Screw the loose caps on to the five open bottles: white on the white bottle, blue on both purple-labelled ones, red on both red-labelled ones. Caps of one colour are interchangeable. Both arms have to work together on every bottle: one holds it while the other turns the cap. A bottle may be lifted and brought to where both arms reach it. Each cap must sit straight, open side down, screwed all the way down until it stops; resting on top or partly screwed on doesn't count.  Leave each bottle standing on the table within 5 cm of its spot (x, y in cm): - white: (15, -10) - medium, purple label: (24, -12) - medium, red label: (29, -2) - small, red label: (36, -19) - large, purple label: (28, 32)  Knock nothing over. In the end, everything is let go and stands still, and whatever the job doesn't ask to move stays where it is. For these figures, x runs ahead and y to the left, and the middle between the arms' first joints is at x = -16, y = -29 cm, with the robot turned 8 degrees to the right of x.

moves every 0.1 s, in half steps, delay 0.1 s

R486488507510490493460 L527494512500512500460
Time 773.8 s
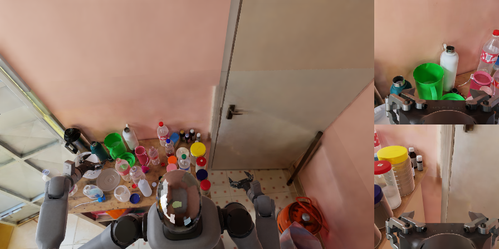C556 R565817373472558576594501534103e578771225 L367780387523558578595502470104e364740239

R473474512519480487460 L552490526501524498460
R465472510522476486460 L562488533501528498460
R463472509522476486471 L557490530501526498466e473468549
R465474510522478486482 L558490531501526498478e474468552
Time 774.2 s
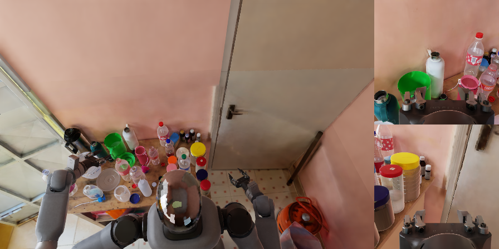C556 R560812375466550580588487546057e580770225 L378778392537557574589501455058e360737246

R466474511520478485492 L558492531500526500488
R465474510520476485500e526492510 L558490531500526500500
R466472513522476486500 L559488529500526500500
R466474511522478486500 L559492529501528503500
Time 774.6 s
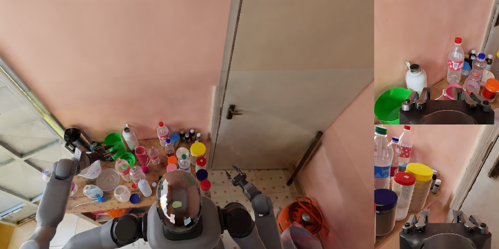C556 R552806378457541581577469556045e584768227 L392776398551557565578501438042e354732258

R466472513522478486500 L560494527500528504500
R466470513522476486500 L562500524497528507500
R467470514523476484500 L563502522498530510500
R467470514523478484500 L563506520498532514500
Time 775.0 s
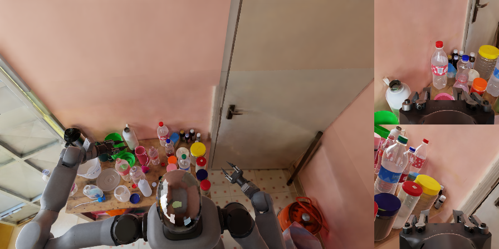C556 R545800380448533579562452561045e589769231 L405775403561560552563503423041e351729273

R466470513522478486500 L561510517496532518500
R466470513522476486500 L559512511496530523500
R466470511523476484500 L554514507495528524500
R466468511523478484500 L552518502495526524500
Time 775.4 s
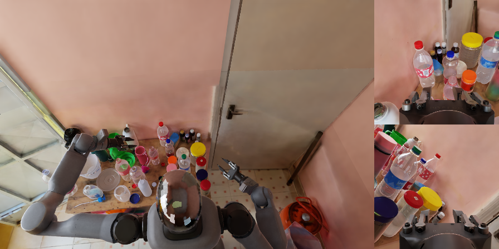C556 R538793382438526574546435561045e594772237 L418779406562570536543508410041e351725290

R466466511523478484500 L548520500496526527500
R467466509523478484500 L546524495496524529500
R468466507523478484500 L546524495496524529500
R466466507523478484500 L544526491496524529500
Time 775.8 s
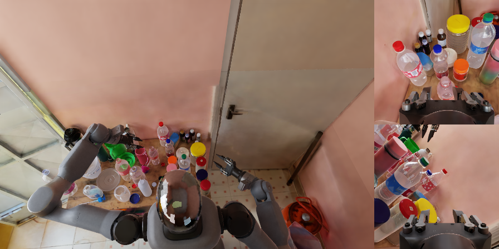C556 R532787384430522567527421555045e600773245 L428784406551583523524512404041e354721305

R466464507524478482500 L544528491496524529500
R467464505524478482500 L544528491495524531500
R467462505524478482500 L542526491495524531500
R467462505522478481500 L542526491495524531500e549444571
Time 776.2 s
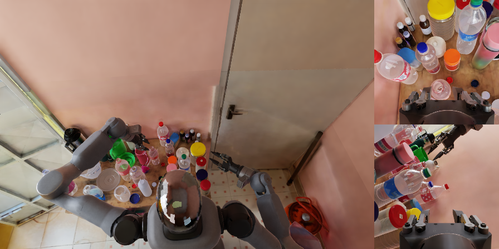C556 R525779385422521559509410543045e606774254 L437790404534593512504512401041e360714320

R466462502522478481500 L542528491495524531500e557438572
R467460500524480480500 L537530495497522531500
R467460500524480480500 L536536494496522529500
R464456497524478482500e541466560 L534550493495520526500
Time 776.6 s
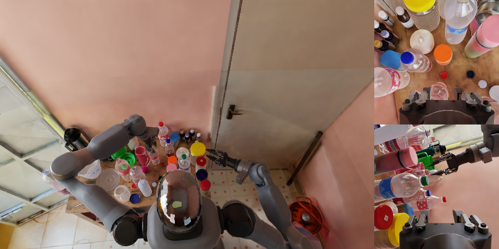C556 R518772386417523550490404528045e613772266 L446796403514599505484507401041e372705335

R466458498524478482500e543456564 L527562495495516524500e574468560
R466460498523480480500 L518570495497512516500e562476548
R468458498523480480500 L509564500499510513500
R467456496524478480500 L502568501498504508500
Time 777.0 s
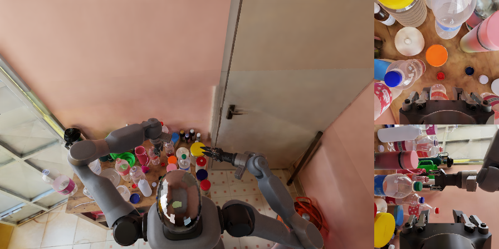C556 R511762385413528541472404507045e621762280 L451810402499600502472501404041e386702347

R468458498524480480500 L501574498
R470460499524480480500 L494574499
R468460498523480480500e532388561 L496572498e518518519
R482478501512488488500e520418533 L498542499e520496514
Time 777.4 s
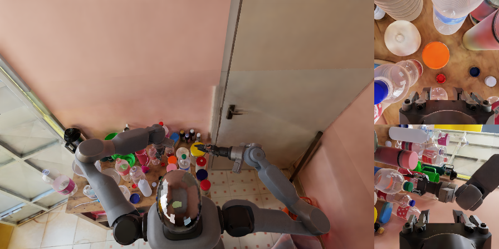C556 R505754385412533533461409488045e626751291 L451824402498600501472501404041e388706352

R487482500512490488500 L496534500
R482478501514488489500 L498538505
R482474501515488487500 L496546498
R493490501508494493500 L498526499e516498509
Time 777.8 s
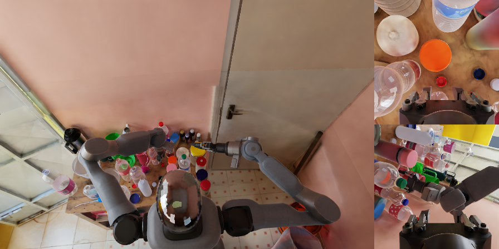C556 R501749384412537529456414475045e629732298 L451832402497600501472500404041e391708354

R495492502507496494500 L499520502e518490508
R491488500507494494500 L498518505
R491488500508494493500 L497520501
R495492502505496494500 L498520499
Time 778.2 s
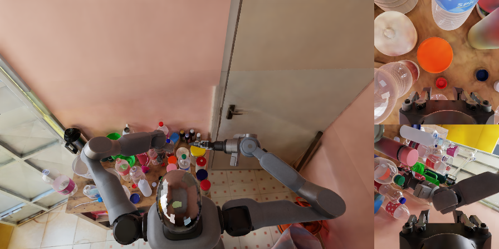C556 R499747384412540527453417469045e629719301 L451837402497600501472500404041e394708356

R495494502504498495500 L500516500e516492507
R495494502504498495500 L500514500e520486509
R496494500504496495500 L498510504
R495494502503496497500 L496510505
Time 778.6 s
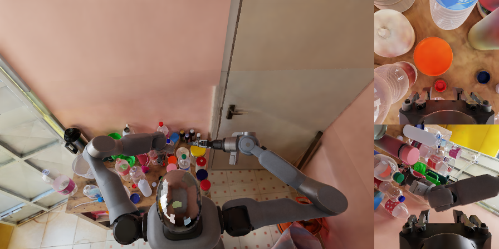C556 R498745384413542526451420465045e628713302 L451840401497600501472500404041e396708357

R496496500503496497500 L499512502
L500508500e511494505
Le512490503
L498498504
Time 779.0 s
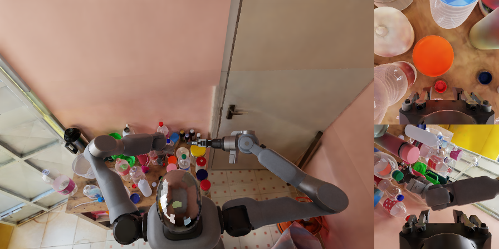C556 R497744385413542526451422462045e627709303 L451842401497600501472500404041e397708358

hold
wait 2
L498512504
L496524505
L493530501
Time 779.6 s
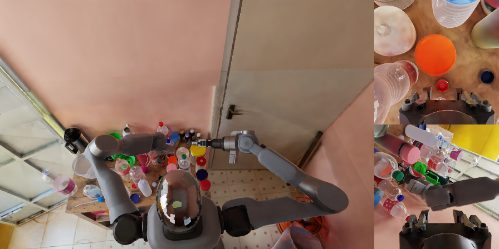C556 R497744385413543525451422462045e627709303 L451843402497600502472501404041e398708358

L496524500
L497518501e518496508
L497518501e520492509
L495510502
